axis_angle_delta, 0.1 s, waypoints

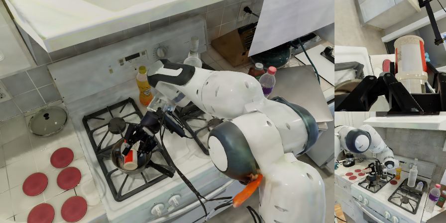R 428 309 176, -67 66 -33, 12 54 84, 45. Camera -4 260 959, 60 -11 -79, -18 -98 0

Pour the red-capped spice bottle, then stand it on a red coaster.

position: 0.4 -0.1 0.5; rotation: 0.08 1.00 -0.02 4.2; gripper: 0.5
